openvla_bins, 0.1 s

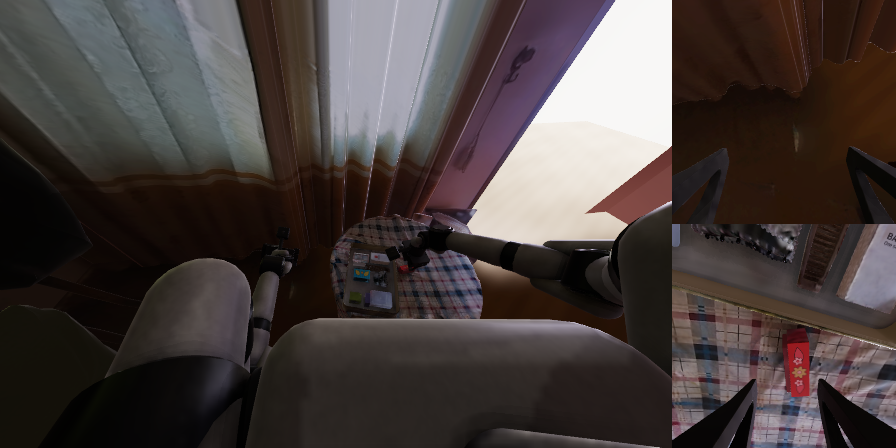R 291 160 750, 0 70 72, -14 -71 69, 45. L -223 117 784, -14 -3 99, 97 18 14, 89. Base. Camera 722, 0 -70 -72

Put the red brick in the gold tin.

130 127 130 128 127 127 125 128 128 128 128 128 128 254 128 128 128
